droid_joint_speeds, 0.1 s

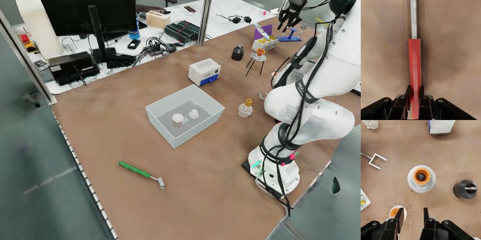R joints -12 4 49 -119 14 133 -53, 461 -128 300, 4 33 -94, 99 -13 0, 36. L joints -67 6 -4 -165 -12 166 -25, 108 230 16, -7 5 -100, -57 -82 0, 16. Camera -57 1133 788, 48 -45 -76, -62 -78 7

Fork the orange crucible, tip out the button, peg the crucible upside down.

[0.00, -0.02, 0.01, 0.00, 0.09, 0.00, 0.08, 0.58, 0.03, -0.19, 0.02, -0.05, 0.06, -0.14, -0.01, 1.00]
